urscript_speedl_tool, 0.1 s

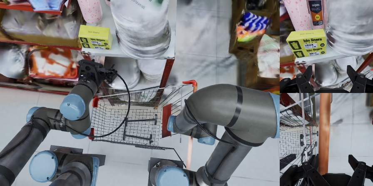R 329 1197 213, 1 100 9, 99 0 -11, 88. L -155 819 380, 21 57 80, 97 1 -26, 88. Camera 893, 0 96 29, 100 0 0

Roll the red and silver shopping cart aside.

speedl(in_tool([0.001, 0.058, -0.002, 0.00, 0.00, 0.00]), a=5) # right
rq_move(0) # right
speedl(in_tool([-0.013, 0.041, 0.028, 0.04, 0.21, -0.03]), a=5) # left
rq_move(0) # left
